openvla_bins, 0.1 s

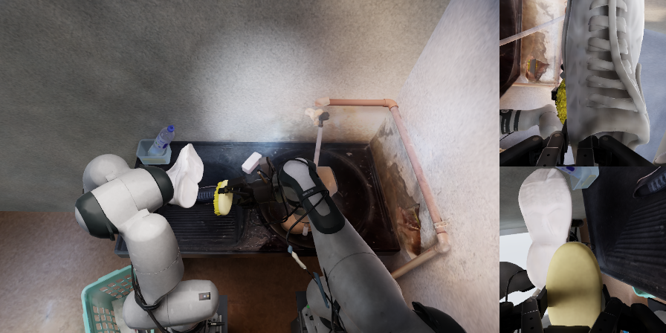R -81 101 957, -92 18 35, 38 64 67, 65. L -230 89 998, 94 -7 -32, -29 -65 -70, 14. Camera 1102, -1 -55 -84

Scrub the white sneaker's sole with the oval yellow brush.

127 128 127 128 127 129 71 128 128 128 128 128 128 0
